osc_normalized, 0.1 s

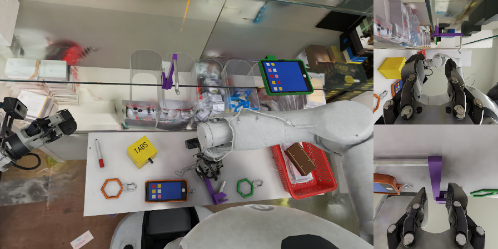R 240 -76 27, -41 -12 -91, 27 -96 1, 39. L 383 364 242, 57 -82 0, 0 0 100, 36. Camera 139 197 855, 34 -23 -91, -7 -97 22

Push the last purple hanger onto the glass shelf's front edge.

[-0.001, 0.002, -0.017, 0.000, 0.000, 0.000, 0.37, 0.000, 0.000, 0.000, 0.000, 0.000, 0.000, 0.38]
